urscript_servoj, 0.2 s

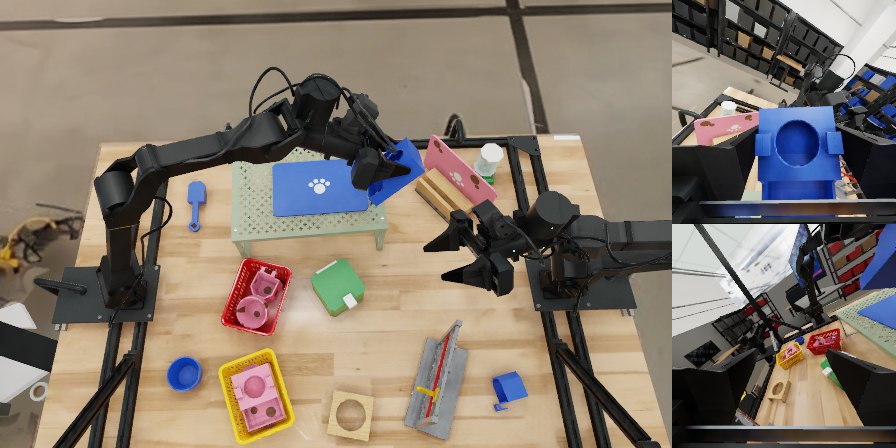R joints -8 39 18 18 -23 32, -25 -162 256, -25 97 -4, 82 19 -54, 79. L joints 23 113 101 -7 31 -18, 150 -106 308, -15 -95 -29, -89 0 46, 74. Camera -308 7 1020, 43 0 -90, -2 -100 -2
servoj([-0.1404, 0.6777, 0.3196, 0.3155, -0.4035, 0.5636]) # right
rq_move(2) # right
servoj([0.4037, 1.9716, 1.7609, -0.1284, 0.5367, -0.3139]) # left
rq_move(18) # left

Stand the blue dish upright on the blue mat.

rq_move(0) # right
servoj([0.4012, 1.9758, 1.7675, -0.1645, 0.5088, -0.3453]) # left
rq_move(148) # left
